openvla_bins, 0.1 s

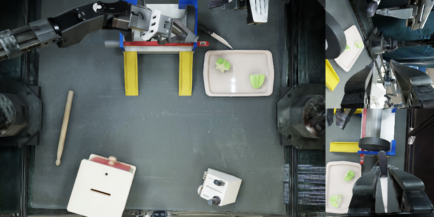R 150 -261 647, -56 -2 83, -9 -99 -8, 13. L 67 -169 641, 94 11 31, 29 18 -94, 28. Camera 854, 1 -3 -100

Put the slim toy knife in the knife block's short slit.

126 142 114 132 118 139 0 128 128 128 128 128 128 117
